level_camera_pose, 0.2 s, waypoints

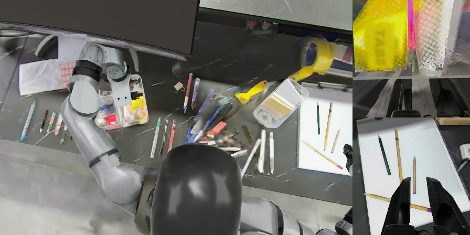R 515 665 60, 30 71 64, 91 -1 -42, 19. L -159 700 245, 1 99 -10, -98 -1 -18, 19. Camera 748, 0 98 22, 100 0 0
R629666265530571564591499458019 L460675311501599490402499482019

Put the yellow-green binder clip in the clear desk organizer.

R629666265529571564591500458020 L460675311501600491402499481038
